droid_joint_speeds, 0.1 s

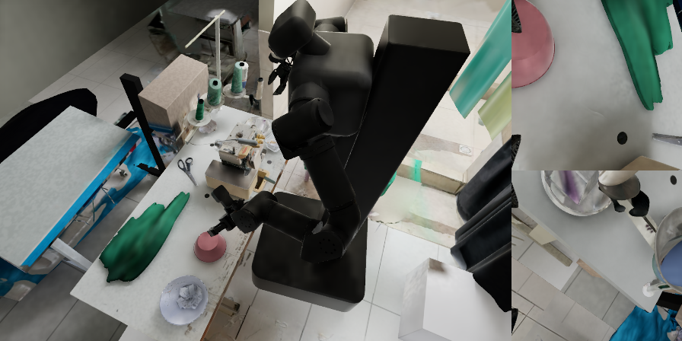R joints 11 -17 -50 -80 32 5 80, 258 -558 125, 47 27 -84, 49 -87 0, 95. L joints 40 33 1 -127 11 45 -8, 268 281 102, 52 -16 -84, -44 -89 -10, 95. Camera -22 780 1197, 16 -58 -80, -96 -26 0

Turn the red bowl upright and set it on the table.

[0.00, 0.00, 0.00, 0.00, 0.00, 0.00, 0.00, 0.00, -0.50, 0.49, -0.26, 0.02, 0.01, 0.67, -0.35, 0.00]
